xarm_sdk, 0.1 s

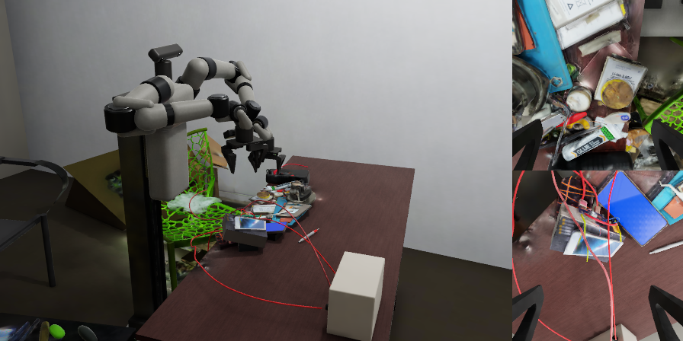R 356 -154 273, 1 2 -100, 63 78 2, 89. L 309 194 136, 1 2 -100, -100 -2 -1, 89. Camera 930 -1583 823, -33 88 -34, 94 35 0
right.set_servo_cartesian([356.2, -154.0, 272.9, 178.8, 0.0, 140.9])
right.set_gripper_position(839)
left.set_servo_cartesian([308.7, 193.9, 135.6, -179.3, 1.3, -89.1])
left.set_gripper_position(843)

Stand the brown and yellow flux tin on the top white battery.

left.set_servo_cartesian([305.5, 197.8, 128.6, -179.2, 1.7, -92.4])
left.set_gripper_position(802)
